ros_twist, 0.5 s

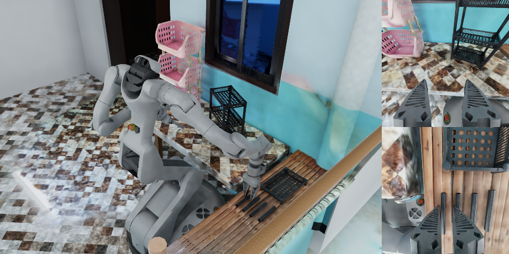R 194 -429 23, -6 1 -100, -4 -100 0, 35. L 256 251 189, 71 0 -70, 0 -100 0, 119. Base. Camera -1032 -1166 1469, 59 58 -56, 70 -71 0

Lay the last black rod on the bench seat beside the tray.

right_twist: {linear: {x: 0.046, y: 0.005, z: 0.136}, angular: {x: -0.01, y: -0.21, z: -0.01}}
right_gripper: {position: 0.096}
left_twist: {linear: {x: 0.000, y: 0.000, z: 0.000}, angular: {x: 0.00, y: 0.00, z: 0.00}}
left_gripper: {position: 0.119}
cmd_vel: {linear: {x: 0.000, y: 0.000}, angular: {z: 0.000}}
